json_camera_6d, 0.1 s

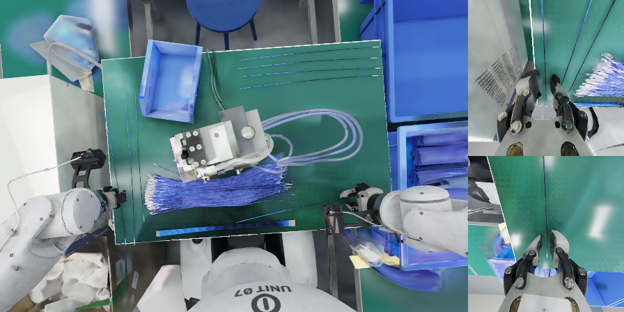R 304 115 738, -17 3 98, -16 -99 0, 15. L -308 106 738, 0 0 100, 99 -15 0, 19. Camera 750, 0 0 -100
{"right": {"position": [0.304, 0.115, 0.738], "rotation": [-0.972, 0.157, -0.174, -0.159, -0.987, 0.002], "gripper": 0.015}, "left": {"position": [-0.308, 0.106, 0.738], "rotation": [-0.150, -0.989, 0.001, 0.989, -0.150, 0.000], "gripper": 0.019}}

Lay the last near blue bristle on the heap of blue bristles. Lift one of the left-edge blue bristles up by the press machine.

{"right": {"position": [0.305, 0.114, 0.740], "rotation": [-0.973, 0.153, -0.173, -0.156, -0.988, 0.002], "gripper": 0.013}, "left": {"position": [-0.308, 0.106, 0.738], "rotation": [-0.150, -0.989, 0.001, 0.989, -0.150, -0.001], "gripper": 0.015}}
